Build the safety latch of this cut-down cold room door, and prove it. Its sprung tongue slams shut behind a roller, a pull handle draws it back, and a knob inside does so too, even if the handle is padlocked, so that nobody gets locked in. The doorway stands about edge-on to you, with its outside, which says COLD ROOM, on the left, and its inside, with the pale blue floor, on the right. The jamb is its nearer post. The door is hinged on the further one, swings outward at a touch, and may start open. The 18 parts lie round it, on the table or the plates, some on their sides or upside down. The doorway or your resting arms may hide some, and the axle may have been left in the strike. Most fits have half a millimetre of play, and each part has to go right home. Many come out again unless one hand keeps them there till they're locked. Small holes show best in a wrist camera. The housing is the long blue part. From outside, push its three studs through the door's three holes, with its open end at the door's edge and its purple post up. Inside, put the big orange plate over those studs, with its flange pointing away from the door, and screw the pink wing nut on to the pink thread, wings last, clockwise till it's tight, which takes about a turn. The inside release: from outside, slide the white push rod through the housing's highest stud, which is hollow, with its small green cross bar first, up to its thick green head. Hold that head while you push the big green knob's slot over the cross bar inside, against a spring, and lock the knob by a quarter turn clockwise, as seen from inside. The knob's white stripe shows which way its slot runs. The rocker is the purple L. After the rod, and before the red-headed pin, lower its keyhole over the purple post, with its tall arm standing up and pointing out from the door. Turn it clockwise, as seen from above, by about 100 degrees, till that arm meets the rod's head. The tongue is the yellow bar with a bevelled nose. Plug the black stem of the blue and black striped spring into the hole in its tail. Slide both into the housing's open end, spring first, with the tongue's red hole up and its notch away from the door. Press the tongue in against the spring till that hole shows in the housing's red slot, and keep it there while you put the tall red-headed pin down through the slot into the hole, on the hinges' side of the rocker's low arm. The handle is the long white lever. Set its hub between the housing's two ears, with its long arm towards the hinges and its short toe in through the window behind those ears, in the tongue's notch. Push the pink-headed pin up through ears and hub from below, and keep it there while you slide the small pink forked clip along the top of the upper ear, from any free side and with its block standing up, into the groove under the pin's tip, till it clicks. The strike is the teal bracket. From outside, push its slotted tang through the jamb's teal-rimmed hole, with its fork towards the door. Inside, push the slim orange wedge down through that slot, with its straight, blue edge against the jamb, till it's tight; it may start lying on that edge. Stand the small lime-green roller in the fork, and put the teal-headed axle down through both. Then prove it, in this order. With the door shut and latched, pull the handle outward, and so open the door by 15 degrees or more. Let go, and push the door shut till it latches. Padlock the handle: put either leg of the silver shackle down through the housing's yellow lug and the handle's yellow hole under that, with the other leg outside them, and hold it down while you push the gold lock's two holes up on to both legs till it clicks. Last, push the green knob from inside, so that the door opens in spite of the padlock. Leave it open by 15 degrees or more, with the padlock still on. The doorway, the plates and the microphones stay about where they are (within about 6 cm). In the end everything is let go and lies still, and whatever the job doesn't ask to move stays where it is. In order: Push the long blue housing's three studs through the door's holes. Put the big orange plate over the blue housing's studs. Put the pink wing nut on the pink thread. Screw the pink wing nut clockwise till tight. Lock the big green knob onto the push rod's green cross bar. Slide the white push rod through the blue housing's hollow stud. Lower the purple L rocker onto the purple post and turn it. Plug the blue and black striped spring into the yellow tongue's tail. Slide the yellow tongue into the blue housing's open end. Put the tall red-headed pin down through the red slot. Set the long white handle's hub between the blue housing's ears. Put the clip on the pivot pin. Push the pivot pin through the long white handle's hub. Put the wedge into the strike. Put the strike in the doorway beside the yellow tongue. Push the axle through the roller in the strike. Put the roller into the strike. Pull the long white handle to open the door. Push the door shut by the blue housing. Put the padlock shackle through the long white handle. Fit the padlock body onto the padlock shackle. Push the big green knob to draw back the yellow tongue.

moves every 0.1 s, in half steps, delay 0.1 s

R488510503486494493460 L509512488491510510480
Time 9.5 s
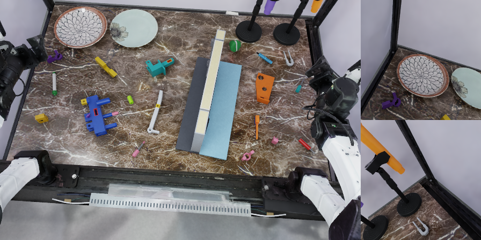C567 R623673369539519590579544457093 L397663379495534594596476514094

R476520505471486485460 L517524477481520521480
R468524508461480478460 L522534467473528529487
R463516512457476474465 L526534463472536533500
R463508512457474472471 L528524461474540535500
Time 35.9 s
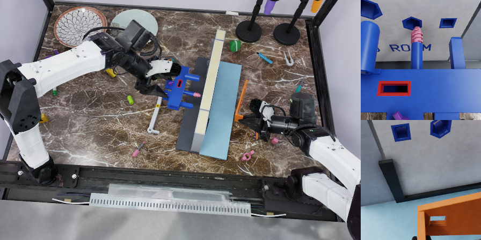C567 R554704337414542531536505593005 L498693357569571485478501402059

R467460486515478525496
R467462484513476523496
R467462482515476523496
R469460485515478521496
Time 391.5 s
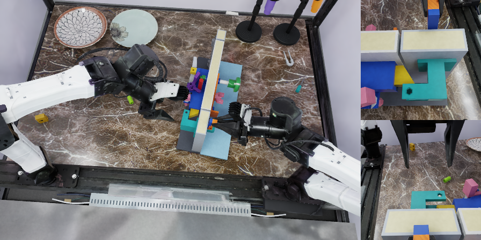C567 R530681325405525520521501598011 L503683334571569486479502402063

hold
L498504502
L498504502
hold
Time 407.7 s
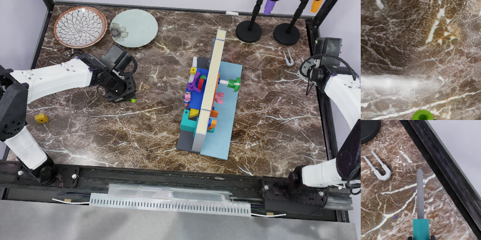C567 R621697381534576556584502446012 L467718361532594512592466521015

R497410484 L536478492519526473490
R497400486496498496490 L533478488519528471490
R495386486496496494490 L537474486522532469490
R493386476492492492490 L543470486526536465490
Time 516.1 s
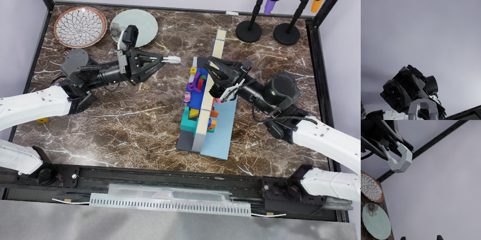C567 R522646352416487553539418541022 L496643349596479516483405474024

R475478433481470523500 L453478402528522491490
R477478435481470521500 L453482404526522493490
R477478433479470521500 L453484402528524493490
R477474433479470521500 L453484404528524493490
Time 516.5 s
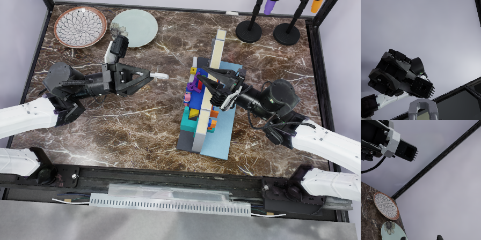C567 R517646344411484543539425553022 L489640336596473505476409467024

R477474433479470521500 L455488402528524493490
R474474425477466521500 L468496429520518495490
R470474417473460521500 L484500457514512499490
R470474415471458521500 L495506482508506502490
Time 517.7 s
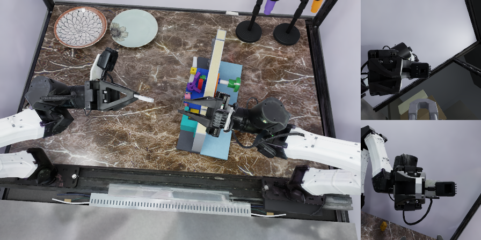C567 R505642319404475510522449583022 L482638322594469489467415459024

R478476493494496504500
R478470495496496506500
R478462495496498506500
R478464495496498506500
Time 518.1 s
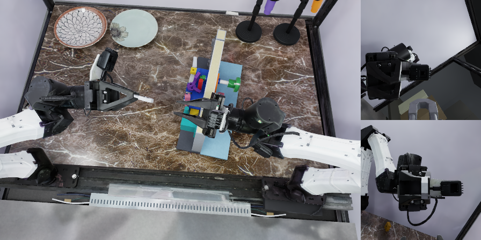C567 R503643318403476509520450584022 L482638322594469489467415458024

R480466497496498506500
R486470499496500506500
R492472500496502506500
R496470498496502506500
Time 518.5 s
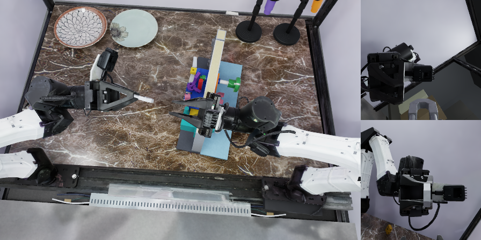C567 R500642318403476507519450584022 L482638322595469489467415459024

R496468500496502506500
R498468500496502506500
R498472500498502506500
R498486500
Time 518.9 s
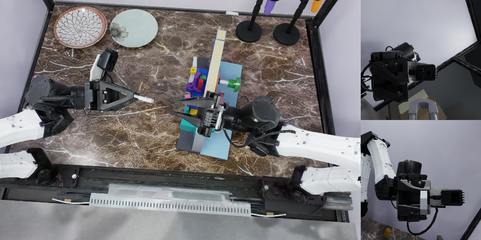C567 R500639318404474508520450584022 L482638322595469489467415459024

hold
hold
hold
hold
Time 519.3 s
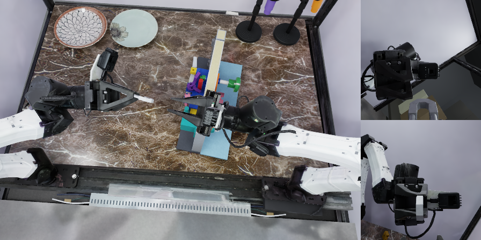C567 R500638318404472509522451585022 L482638322595469489467415459024

hold
hold
hold
hold
hold
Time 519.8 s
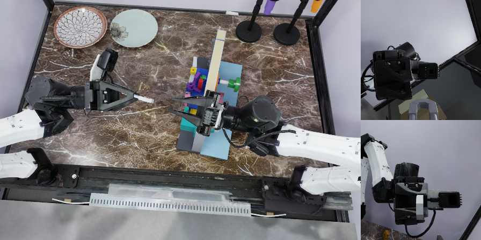C567 R500638318404473509521451585022 L482638322595469489467415459024

hold
R488494503
R474490503500504502500
R474492505
R468504506
R470510509
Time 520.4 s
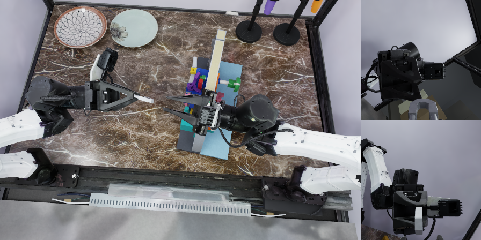C567 R497636317405471508522452585022 L482638322595469489467415459024

R472506509
R474504509
R478504509
R478504507
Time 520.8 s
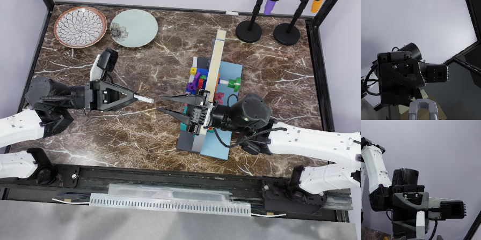C567 R493635318405472509522452585022 L482638322595469489467415459024

R478506507502502498500
R478506507
R478508507
R482508505
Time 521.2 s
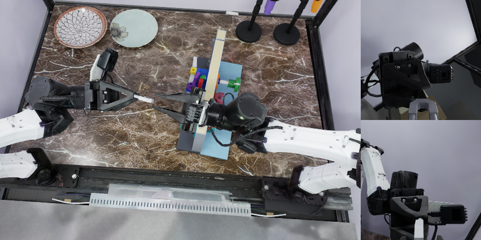C567 R491634318405471509523453585022 L482638322595469489467415459024

R488512505
R492514504
R494514506
R494514506
R494514506
R494512504
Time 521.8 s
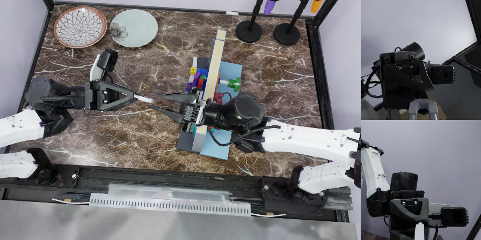C567 R489634318405471509523453585022 L482638322595469489467415459024

R496510504
R498504502
hold
hold
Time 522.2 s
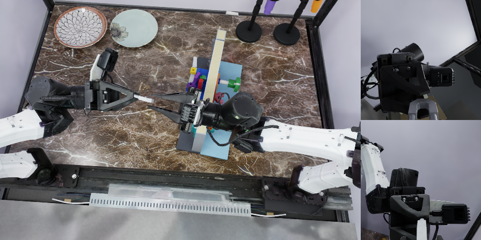C567 R489635319404472510523452585022 L482638322595469489468415459024

R500500500500498500478
R500500500500498500478
R500500500500498500490
R500500500500498500493
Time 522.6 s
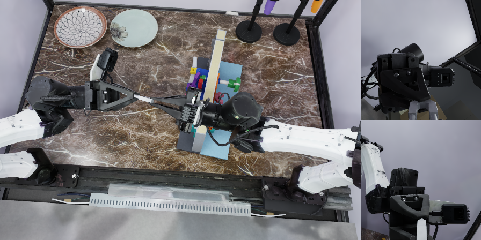C567 R489635319404472510523452584008 L482638322595469489467415459024

R500500500500498500493
R500500500500498500493
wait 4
L500500500500500500514
L500500500500500500512
L500500500500500500510
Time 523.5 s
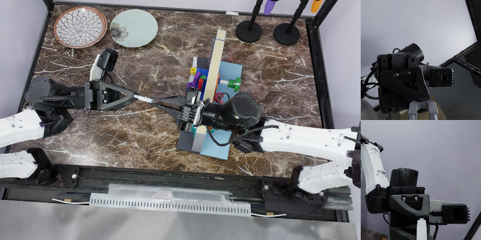C567 R489636319404473510522452585008 L482638322595469489467415459031

R502496500
R504492500
R504492500
R504492500
R504492500
R504492502 L474504497500504500500
R504492500 L448510495502508500500
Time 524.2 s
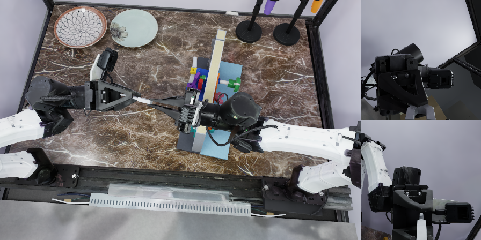C567 R488637318404473509521451585008 L482638322595469489467415459036

R504492500 L430518495502506500500
R504494498 L428516500504504500500
R504492500 L442514497504506500500
R504494500 L456514496504506502500
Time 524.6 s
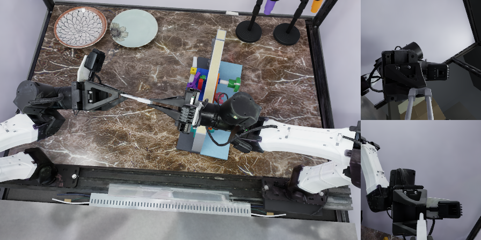C567 R488637318404473509521452585008 L473640323594469490468415459036

R504494500 L464516496502506502500
R504494498 L470512495
R502496498 L474510495504504500500
L476508497
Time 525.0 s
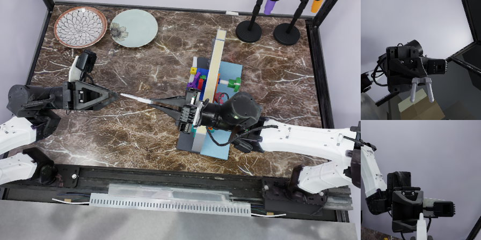C567 R489636318404473509521452585008 L468642324594469490467415460036

L478510499502502502500
L480512501
L480514503
L486512501
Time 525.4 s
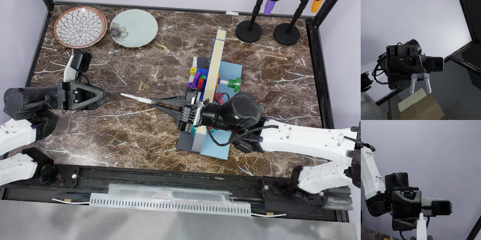C567 R489636318404473509522452585008 L465643324594468490467415459036

L490510500
L496506498
L498508500
L498510502
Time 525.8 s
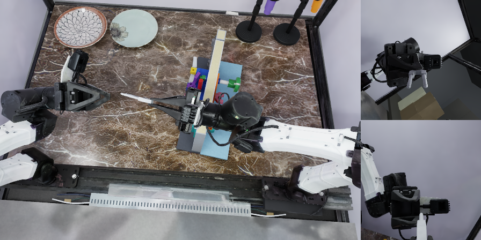C567 R489635318404472509522452585008 L463642324594467488466416458036

L498510504
L498510504
L498506502
hold
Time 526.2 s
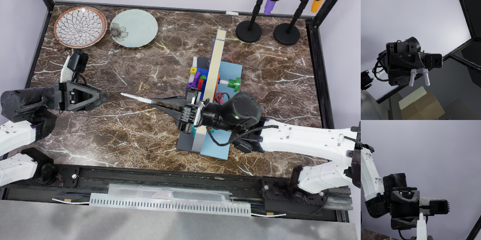C567 R489635318404472509522452585008 L463643324594468488466416458036

hold
hold
hold
L487510511502480502495
L475522519506464504495
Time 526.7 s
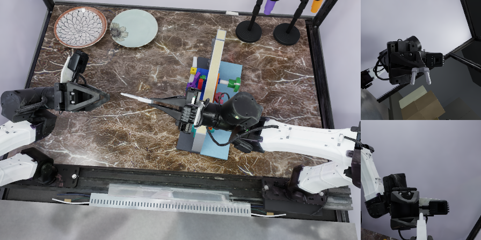C567 R489635318404472509522452585008 L463644324594469488467415458035

L463534528508450508500
L460536534513442511500
L462546544509440518500
L464558550503440522500
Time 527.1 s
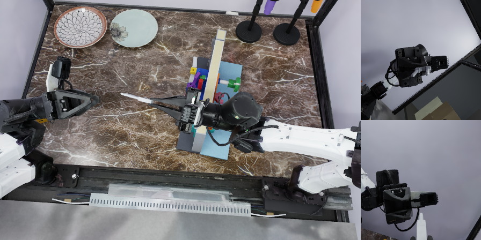C567 R489635318404472509522452585008 L456645323595470504477420445032

L464562550503442528500
L462562546503444530500
L462562542504446534500
L460556536506448536500
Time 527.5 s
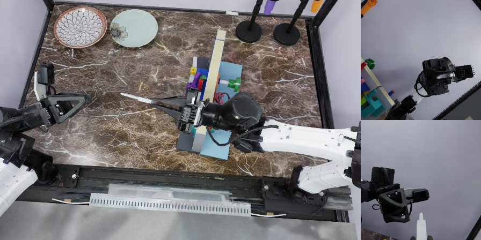C567 R489635318404472509522452585008 L451651327593477527499422438032

L457546530508452540500
L455542526510454542500
L453540522508458546500
L455542516508462548500
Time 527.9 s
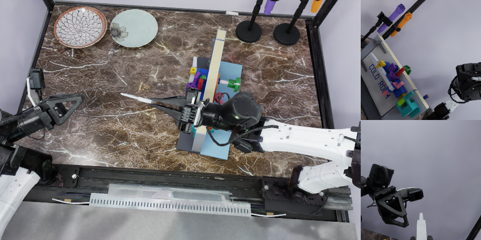C567 R489635318404472509522452585008 L445658331588491547526426438032

L453540514509464552500
L452540510511468554500
L452536510511472556500
L452534508511474556500
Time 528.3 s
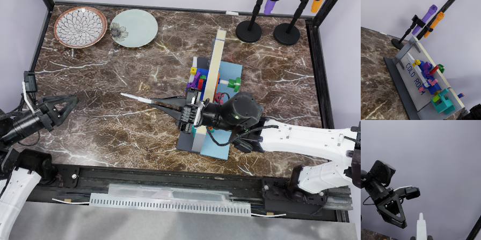C567 R489635318404472509522452585008 L438664334578508562551435444032

L454532506509478558500
L454534508505482560500
L452536510503484562500
L450534510501486562500
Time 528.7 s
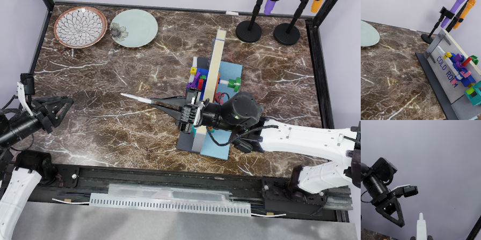C567 R489636318404472509522452585008 L432669335566524571572452450032

L452532508501492562500
L452528506501494564500
L452526506499498564500
L454526504497502564500
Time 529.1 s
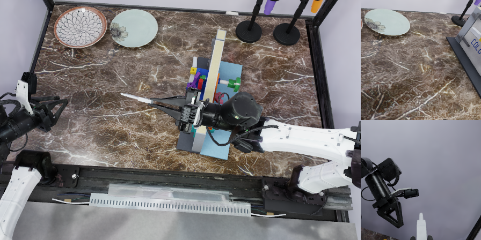C567 R489636318404472509522452585008 L425675337552543574585472456032

L454524506495506562500
L454522506493508562500
L452522506491510561500
L454518506491514561500
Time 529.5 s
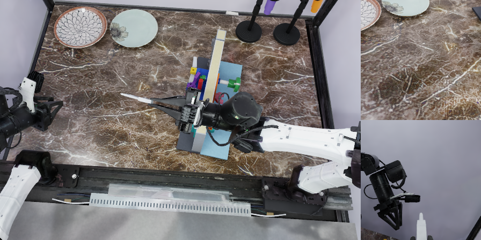C567 R489636318404472509522452585008 L419680339539560570590494456032

L454518504489516559500
L454516506487518559500
L454516504485520557500
L454516506485522555500
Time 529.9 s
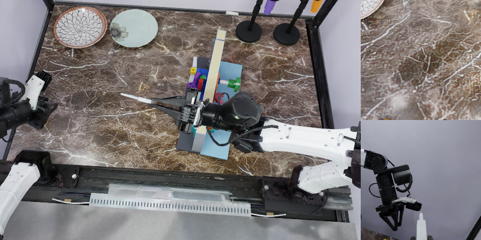C567 R489636318404472509522452585008 L413685340525574562586512450032

L454514504483526553500
L454514504480528551500
L454512506478530549500
L456512506478532547500
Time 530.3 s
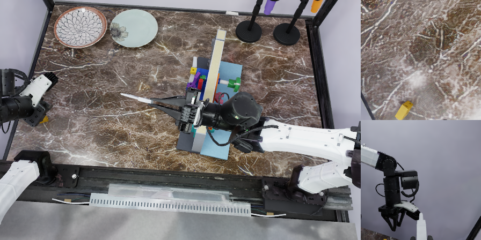C567 R489636318404472509522452585008 L406689341512585551576525440032

L456510504478534545500
L456508502478534543500
L456506502476536541500
L458508502472536539500
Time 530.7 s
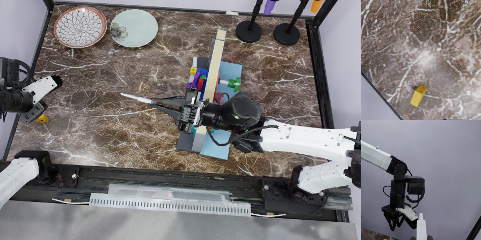C567 R489636318404472509522452585008 L400693342501592538562530427032

L458508502470538538500
L458508502468540536500
L458508502468540532500
L458506502467540530500
